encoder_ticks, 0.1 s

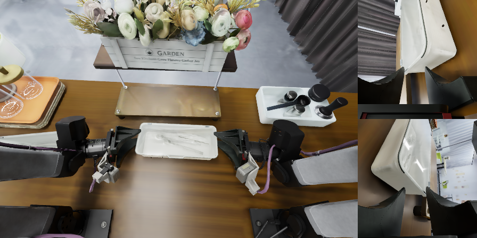R joints 9 96 9 55 -69 -97, 241 -124 54, 15 97 -18, 41 11 91, 38. L joints -2 93 15 33 74 112, 254 146 53, 16 -97 -19, -41 12 -90, 38. Camera 63 4 546, 46 0 -89, 0 -100 0
2151,3144,2156,2676,1260,941,38,2024,3110,2218,2423,2891,3318,38

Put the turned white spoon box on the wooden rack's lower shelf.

2180,3058,2182,2587,1268,968,36,2023,3030,2250,2282,2906,3344,36
